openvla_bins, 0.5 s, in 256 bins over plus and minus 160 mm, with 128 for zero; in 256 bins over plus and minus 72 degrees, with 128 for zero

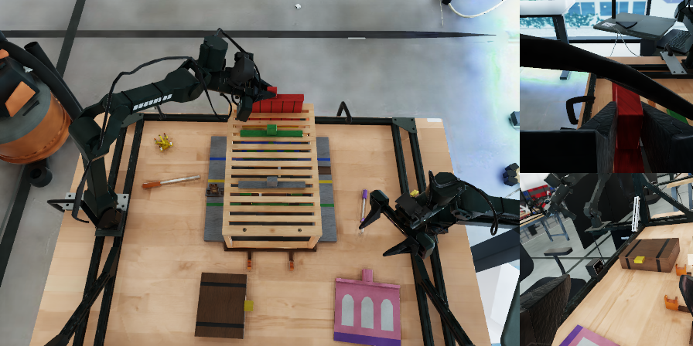R 272 157 841, -85 52 -13, -48 -64 61, 80. L 31 -217 956, 95 13 28, -1 91 -41, 14. Camera 1047, 0 -41 -91

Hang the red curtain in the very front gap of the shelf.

128 128 128 128 128 128 255 128 119 107 128 128 128 0
